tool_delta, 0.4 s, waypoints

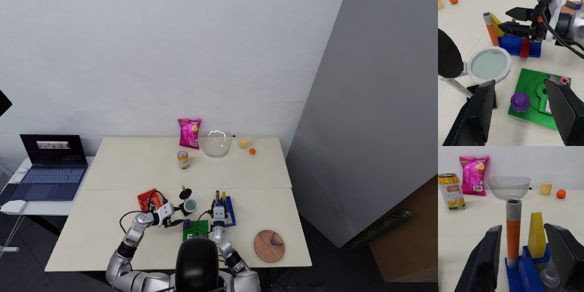R 15 977 488, 0 2 100, 100 -2 0, 41. L -154 917 393, 80 48 36, 36 8 -93, 48. Camera 1089, 1 76 65, 100 -2 0

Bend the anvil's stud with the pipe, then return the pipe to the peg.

R503492497502501500501 L502503501499501499501
